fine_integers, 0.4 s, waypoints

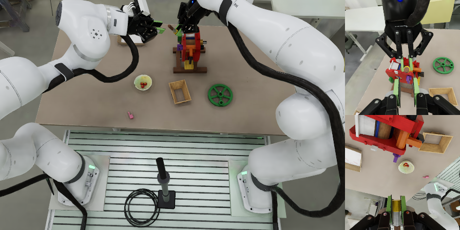R 468 -23 298, -9 48 -87, -93 -35 -10, 16. L 437 46 349, 36 -78 -52, -93 -35 -11, 26. Camera -204 -17 1076, 38 0 -92, 4 -100 1
46759,-2340,29823,-22662,15181,4976,1635,43708,4625,34917,19200,-14155,11766,2638

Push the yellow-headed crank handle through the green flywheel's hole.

46815,-2282,29814,-22639,15213,4979,0,45563,241,31856,19055,-13934,12139,2595
